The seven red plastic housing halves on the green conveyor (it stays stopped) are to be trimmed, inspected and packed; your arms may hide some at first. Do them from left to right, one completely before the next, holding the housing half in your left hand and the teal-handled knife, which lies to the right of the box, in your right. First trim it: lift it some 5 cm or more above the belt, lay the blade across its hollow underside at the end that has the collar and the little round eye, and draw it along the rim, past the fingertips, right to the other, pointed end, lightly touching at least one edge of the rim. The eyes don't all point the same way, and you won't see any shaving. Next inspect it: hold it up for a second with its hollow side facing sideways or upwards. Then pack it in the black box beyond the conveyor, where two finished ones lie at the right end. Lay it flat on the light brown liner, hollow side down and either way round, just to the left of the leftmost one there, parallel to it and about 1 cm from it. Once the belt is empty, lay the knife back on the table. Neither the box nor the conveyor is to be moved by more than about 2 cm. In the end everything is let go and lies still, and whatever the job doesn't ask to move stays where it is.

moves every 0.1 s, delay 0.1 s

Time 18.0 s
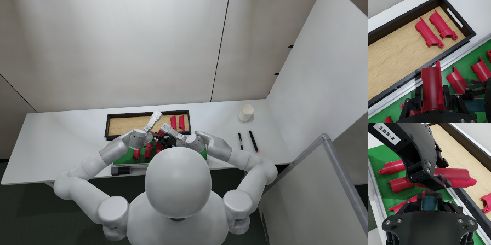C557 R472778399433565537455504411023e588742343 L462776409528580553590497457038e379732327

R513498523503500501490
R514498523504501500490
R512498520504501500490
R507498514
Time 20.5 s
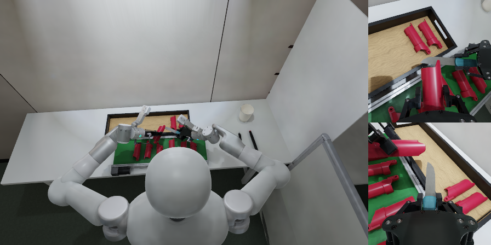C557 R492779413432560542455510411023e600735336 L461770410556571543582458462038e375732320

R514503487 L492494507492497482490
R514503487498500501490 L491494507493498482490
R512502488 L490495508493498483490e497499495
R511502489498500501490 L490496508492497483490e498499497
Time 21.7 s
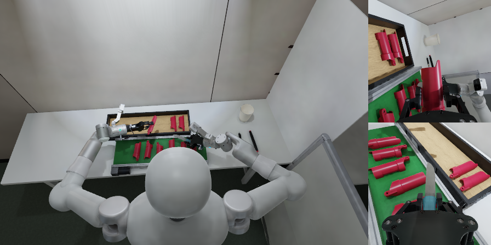C557 R505781401429560538456504411023e611731323 L453761417592519534524403490038e375738318

R506500492 L498491504493498483490
R505500491499500501490 L498490503493498483490
R505500492 L499493501494499486490
R504500493499500501490 L501494500495500489490
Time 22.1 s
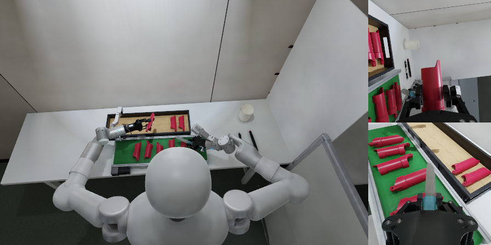C557 R508781398429559538455503411023e613730320 L452757419593500535500400499038e377741319

R502500495 L502496500497500494490e500498502
R502500495499499501490 Le499495502
R503499494
R504499495499500501490
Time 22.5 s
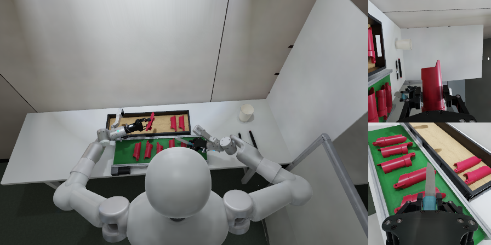C557 R509781396428559537456502410023e614729318 L452756419593496536495400502038e377741319

R502499495
R501499496498500501490
R500498497
hold
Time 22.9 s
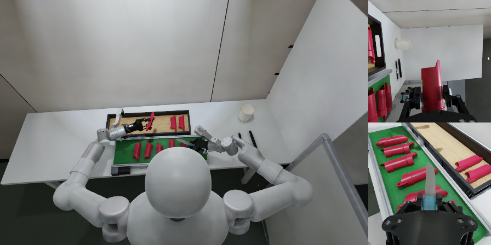C557 R509781394427559535456500410023e614728317 L452756419593496536495400501038e377741319

hold
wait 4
L503501505501499505490
L507502510501499509490
L511500514502499513490
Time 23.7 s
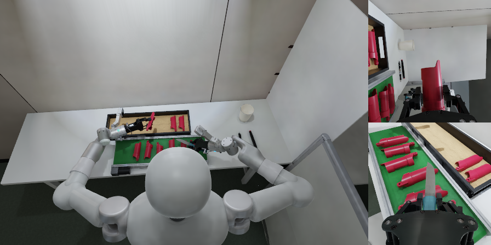C557 R509781394427559535456500410023e614728317 L453757421593502537502400501038e377739320

L515501518502498516490
L516501518503498518490
L516503517503498518490
L515504516503498518490
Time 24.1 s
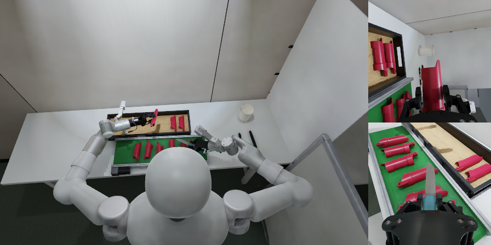C557 R509781394427559535456500410023e614728317 L457759429587526541528404500038e379736325

L515505515502499518490
L514506515502499518490e514501516
L514507515503498519490e516504516
L513508513503498517490
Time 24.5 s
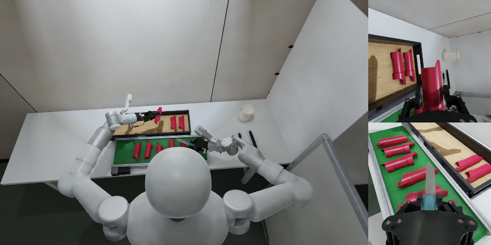C557 R509781394427559535456500410023e614728317 L461763436575549544554416500038e383733332

L513509511503499518490
L511511511502498519490
L511511510502498518490e521504516
L510512509503499518490e522507515
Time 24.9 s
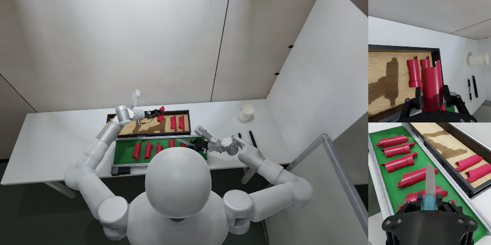C557 R509781394427559535456500410023e614728317 L463768441557567548576435501038e390732338

L512514507502499517490
L508515507502498518490
L507514506502498519490
L506516505502498519490e526504513
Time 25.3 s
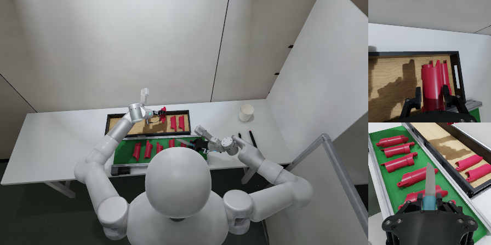C557 R509781394427559535456500410023e614728317 L465775444535579551591458503038e398733344

L507516505502498518490e527506512
L507518502501498517490
L505518502502498519490
L504521501502498517490
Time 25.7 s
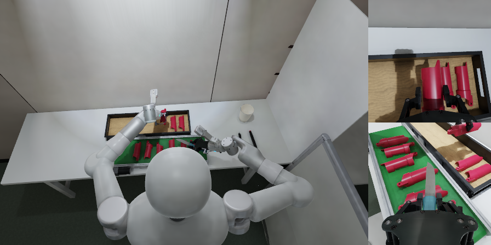C557 R509781394427559535456500410023e614728317 L466782446510584554599484506038e408734349

L504525500501499514490
L502517500500499508490
L502516499
L500517500
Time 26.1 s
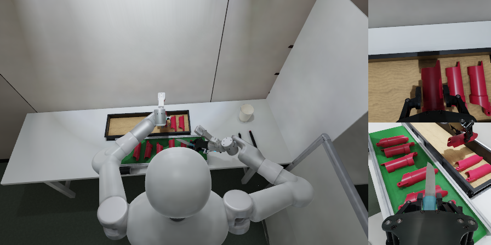C557 R509781394427559535456500410023e614728317 L466788446499584555600497508038e414734352

L500519498
L501515498e500500500
L502512499e500498501
L499508500
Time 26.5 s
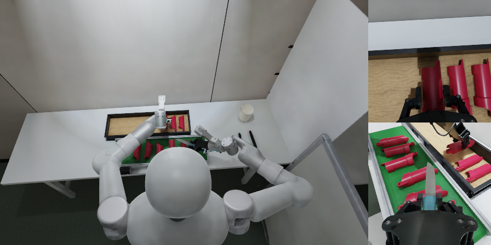C557 R509781394427559535456500410023e614728317 L467795446499584554600497508038e414736351

L500507500
L500509500
L500510499
L501508499
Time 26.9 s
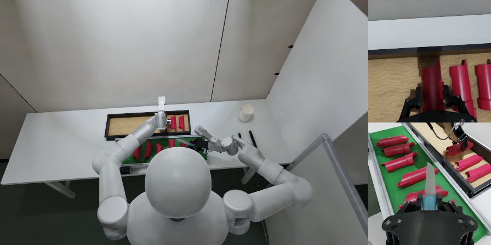C557 R509781394427559535456500410023e614728317 L466797446498584554600497508038e414736351

L502505499
L502503499
L502502500
L501502500
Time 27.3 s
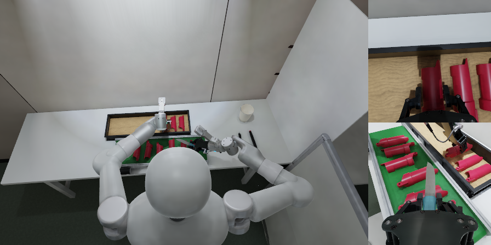C557 R509781394427559535456500410023e614728317 L466799446498584554600497508038e414736351

hold
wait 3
L503503498
L505506497
L504508498
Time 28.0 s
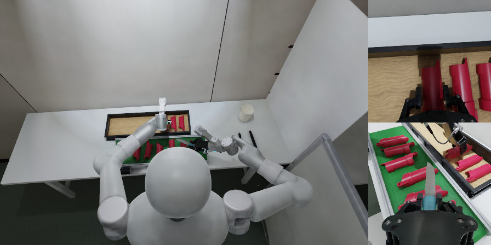C557 R509781394427559535456500410023e614728317 L467800445498584554600497508038e415737351

L503509499
L501507499
L501505499
L500502501501501500514
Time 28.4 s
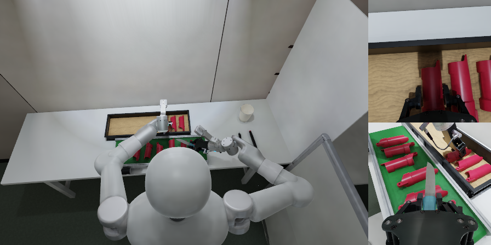C557 R509781394427559535456500410023e614728317 L468803445498584554600497508038e416738351

L500501500501501500505
hold
L498500500
L498500501
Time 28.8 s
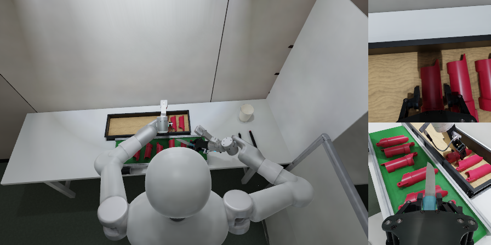C557 R509781394427559535456500410023e614728317 L469803445499584555600497506043e415738351

L498500501
L498500501
L498491501
L499481500
L497466496
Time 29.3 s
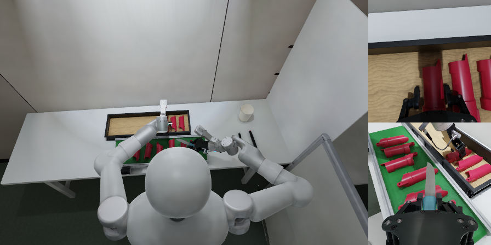C557 R509781394427559535456500410023e614728317 L468800445498584554600497507043e413737351

L493458491
L486465485
L483477478502502500500
L481484475502502500500
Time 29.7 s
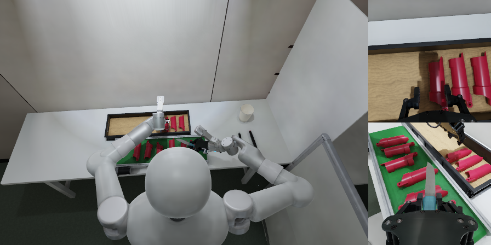C557 R509781394427559535456500410023e614728317 L463787438499583555600498506043e406733348

L488491484e477490492
L488494483501502499506e477488491
L482492477501502500506
L477493473
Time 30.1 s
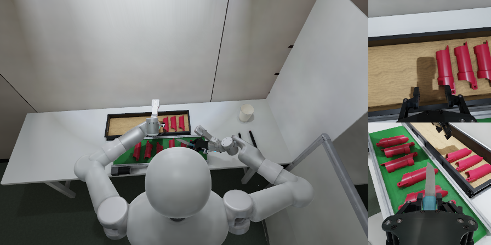C557 R509781394427559535456500410023e614728317 L456784429500583556600497504047e395731343

L487495482501501500500
L486498482
L482498476501502500500
L477498472e471489476
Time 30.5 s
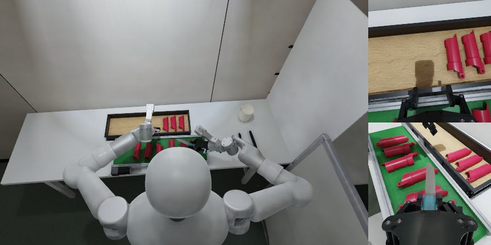C557 R509781394427559535456500410023e614728317 L450783420501582557600497502048e386729336

L487499482e482488485
L486500482501501500500
L483501476
L476503472501501500500
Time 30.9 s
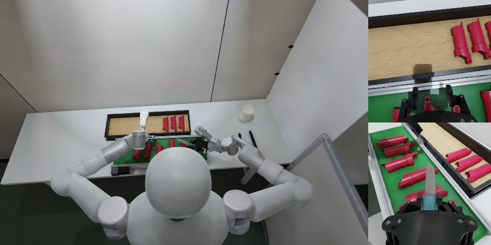C557 R509781394427559535456500410023e614728317 L443783411502581558600497501048e378726327

L486502481
L486504481
L483506476501502500500
L480508474
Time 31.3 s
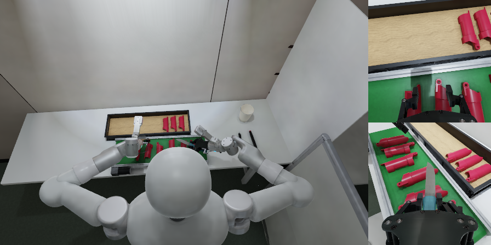C557 R509781394427559535456500410023e614728317 L436784402503580560600497499048e371724317

L486506481
L490507486
L491509488
L492510488500501500500
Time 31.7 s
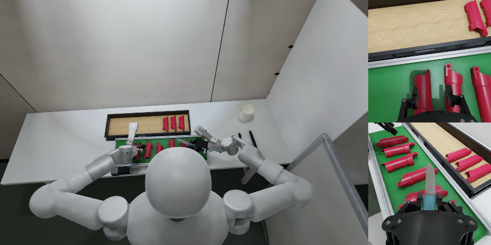C557 R509781394427559535456500410023e614728317 L431787395503580560600497499048e367723308

L494507491
L495506492
L496505494
L496505494
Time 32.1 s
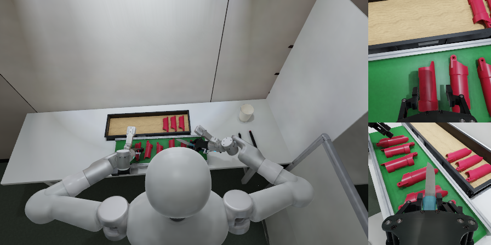C557 R509781394427559535456500410023e614728317 L429789392503580560600497498048e366722303

L496504494
L497504494
L498504496
L499502498
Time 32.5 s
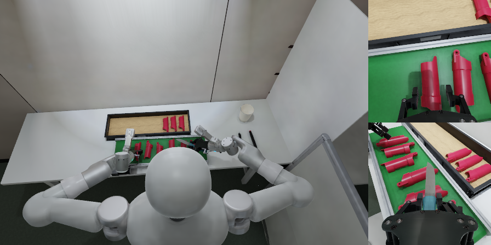C557 R509781394427559535456500410023e614728317 L428791390503580560600497498048e365721301

hold
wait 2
L501504504
L501508508
L501513510
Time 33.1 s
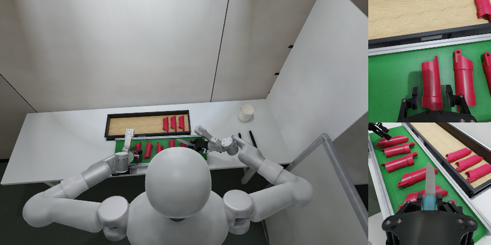C557 R509781394427559535456500410023e614728317 L427792391503580560600497498048e365722302

L501516511
L501513507
L502510502
L502505501500500499460
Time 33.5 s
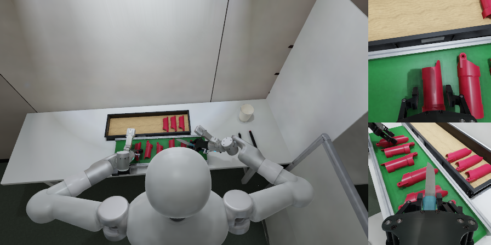C557 R509781394427559535456500410023e614728317 L427797394503580560600497498048e366724304

L501502500500500499460
L500500500500500500462
L500500500500500500462
L500500500500500500462
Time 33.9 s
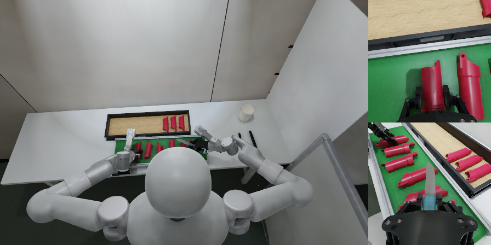C557 R509781394427559535456500410023e614728317 L428797394504580560600497498038e366724305

L501492501
L502483501
L509473505501504500490
L516469508501508500490
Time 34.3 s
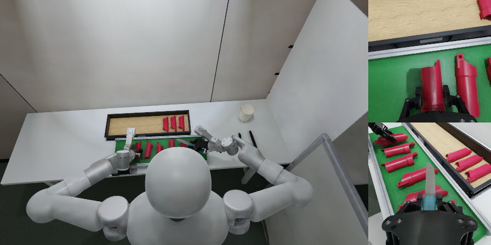C557 R509781394427559535456500410023e614728317 L429792394505581559600497496038e366723305

L515473508501506500490
R494501500 L522480510501507500490
R487502499 L529484512501509500490
R482503498 L533484514501510499490
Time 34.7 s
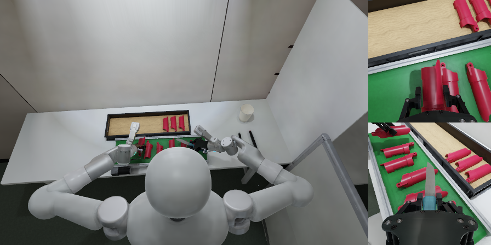C557 R507781395428559536456500410023e613730318 L438784398511581558599497485038e368723310

R475505497 L534487514501510499490
R468506496 L534490514501509500490
R463506494500499500490 L535492514501509500490
R463505494 L531492512500509500490e515508522
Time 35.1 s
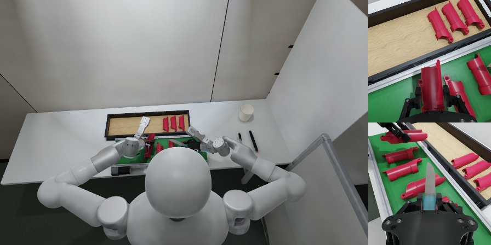C557 R496782394428559536456501410023e608734325 L451781404520580556596497471038e373724320

R463504494 L527492511500508500490e514508518
R463503495501499500490 L526494510500508499490
R474503497 L519496506500506499490
R476502496 L509494504501504500490
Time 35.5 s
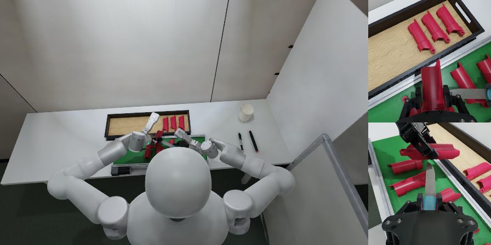C557 R482783391427558536457502410023e601740332 L460779408526580554592496461038e377726327

R476501498e483515511 L505494503501504500490
R476499496e483514510 L504494503
R482498499 L503495502500502500490
R485499500501499500490 L503496501
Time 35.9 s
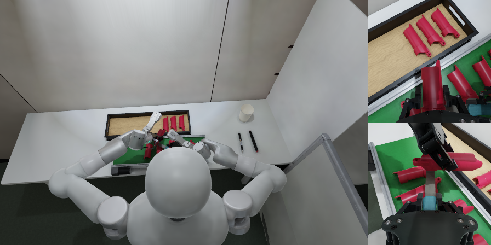C557 R473783390427559536457502410023e595744336 L462777408528580553590497457038e378726328

R490499500 L503497502501502500490
R494498500 L502498501
R495496500 L501498501
R494495500
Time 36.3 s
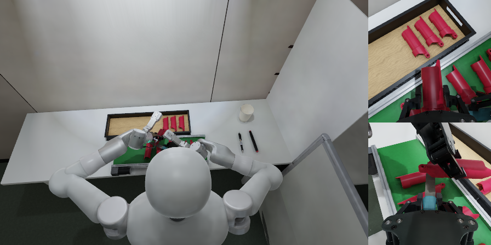C557 R470782390427558536457502410023e593745338 L462777408529580553590497456038e378726328

R494494501
R494494500
R495494500501500499490
R497496500
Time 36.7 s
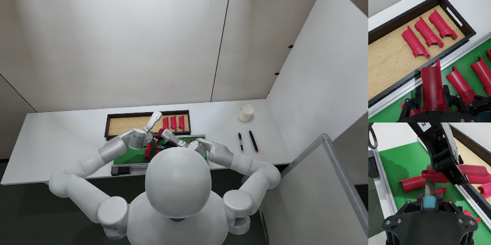C557 R468780390428559536457503410023e591745339 L462776409529580553590497456038e378726328

R498498500
hold
hold
R499497501500501501490
R499495501501502501490
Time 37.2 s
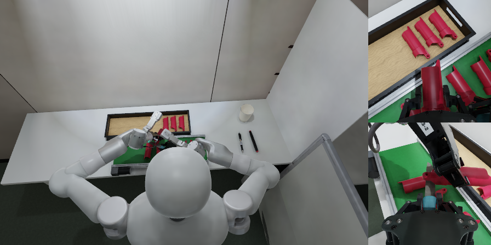C557 R468779390428559537457504410023e591745340 L462776409529580553590497456038e378726328

R499496500
R499497498
R500497499
R500497500
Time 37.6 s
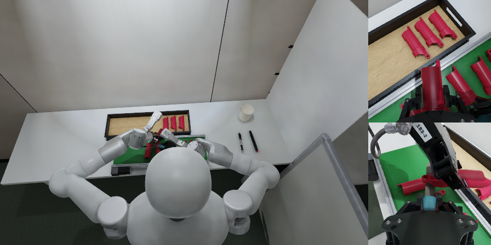C557 R468778390428558538456504410023e590745339 L462776409529580553590497456038e378726328

R500496500
R499495500
R500500500
hold
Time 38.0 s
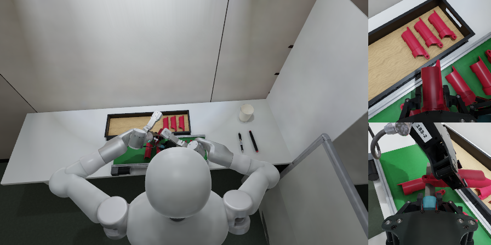C557 R468777390428558538456504410023e590745340 L463776409529580553590497456038e378726328

hold
hold
R502499503
R503498506
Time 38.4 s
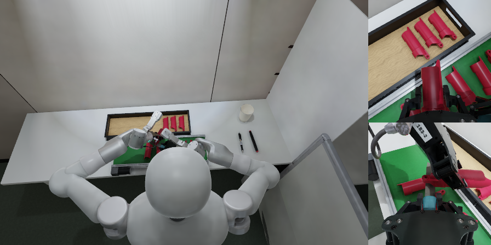C557 R468778390428558538456504410023e591745339 L462776409529580553590497456038e378726328

R506498512
R510498518
R513498523501501501490
R513498524502501502490
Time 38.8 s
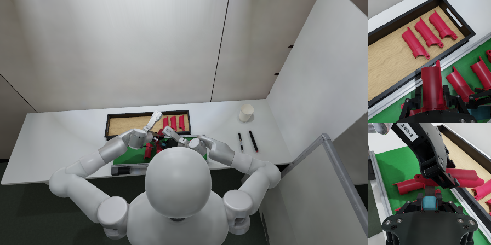C557 R471777395427558536457503410023e592743339 L462776409529580553590497456038e378726328

R514498526503501501490
R514498525503501501490
R513497525504501500490
R513497523504501499490
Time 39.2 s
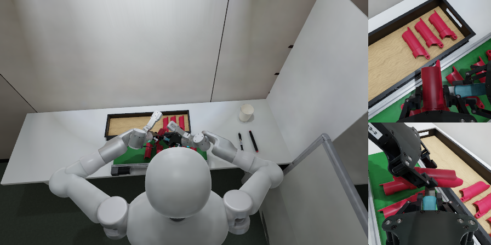C557 R475777404426555539457505410023e593741339 L462776409529580553590497456038e378726328

R508497515503501500490
R507497513503501500490
R507497513
R507497514502501500490
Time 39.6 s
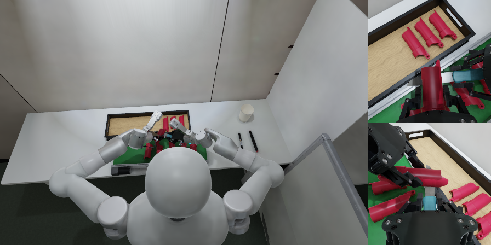C557 R477777409426554540457508410023e594740340 L462776409529580553590497456039e378726328

R506497512
R505498509502501500490
R505498509
R504498507
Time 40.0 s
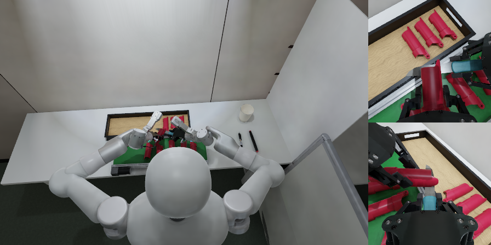C557 R479776412426553542456510411023e594739340 L462776409529580553590497456038e378726328

R504498507
R504498508
R503498506
R501499503
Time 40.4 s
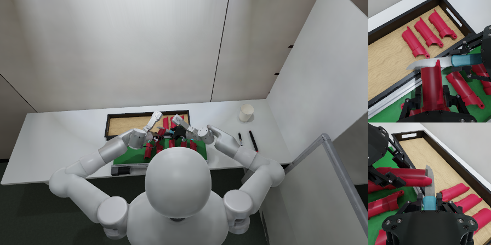C557 R480776414427553542456510411023e594739340 L462776409529580553590497456038e378726328

hold
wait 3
R507502502 L500495500498499496490
R513505503 L500491501497499492490
R520508500 L497488504496498488490
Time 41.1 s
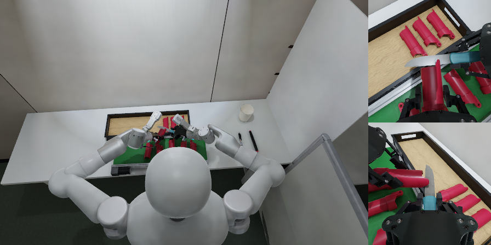C557 R483776415426552543456511411023e595738339 L463775408533579551589491456038e377725327

R520508494 L496490504493498484490
R519506491 L494491505493497483490
R517505489499500501490 L493492506493497483490
R516505488 L493492507492498483490
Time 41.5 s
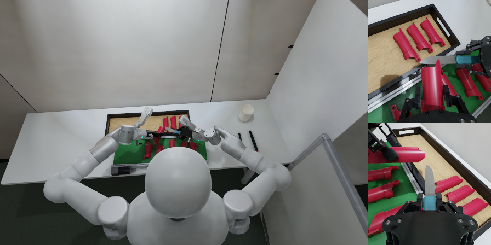C557 R490778413426552543456510411023e601737334 L462771409552573544584464460038e374726322

R515505488499500502490 L492493508492498483490
R513503487 L492494508493497482490
R513503488498500501490 L491495507493497482490
R511502488 L491495508492497483490
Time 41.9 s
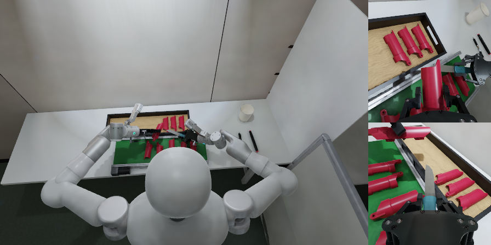C557 R496779408425552542456508411023e606736329 L460768412569561539572439467038e372727318

R511502489499500501490 L491495508492498483490
R510502488498500502490 L491495508492498483490
R510502488 L492495508492498482490
R509502489 L494494508493498482490
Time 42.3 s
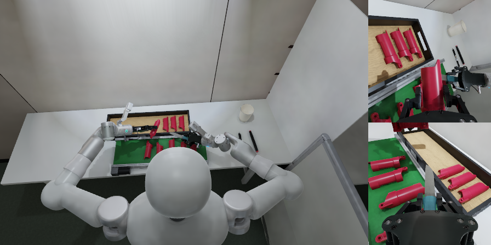C557 R501780404424551541456506411023e609734324 L456765414582544536554419476038e372729317

R508502489499500501490 L494495507492498483490
R507501489 L495495506492498483490
R507502490499500501490 L495494506492498482490
R506501490498500502490 L496493505492499482490
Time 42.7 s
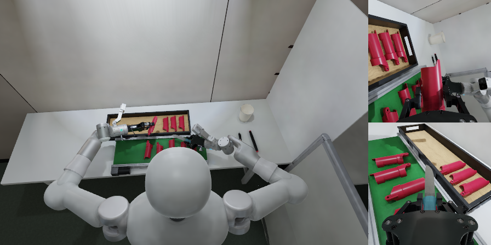C557 R504780401424550541456505411023e612733320 L454761417591524534530406487038e374733318

R506502491 L496493505492498482490
R505501492 L498492504493498483490
R503501492 L499494502494499485490
R502501494 L500495502496499490490
